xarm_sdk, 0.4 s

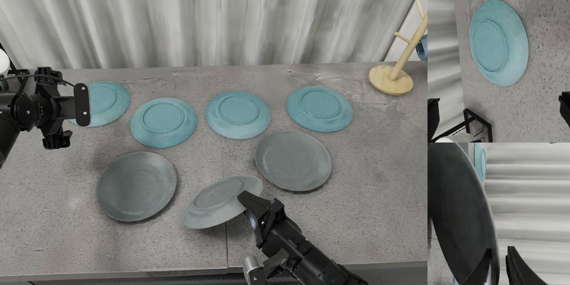R 287 -74 128, 79 60 -8, 6 6 100, 14. L 521 308 151, 73 4 -68, -68 -4 -73, 98. Camera 13 -5 657, 62 -2 -78, -3 -100 0
right.set_servo_cartesian([287.4, -73.8, 127.6, 94.6, 0.6, 127.2])
right.set_gripper_position(118)
left.set_servo_cartesian([520.8, 308.4, 150.9, -132.7, 0.3, -86.7])
left.set_gripper_position(844)

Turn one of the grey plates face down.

right.set_servo_cartesian([276.3, -83.2, 89.6, 111.9, 0.4, 127.4])
right.set_gripper_position(762)
left.set_servo_cartesian([520.8, 308.3, 150.8, -132.8, 0.2, -86.7])
left.set_gripper_position(849)
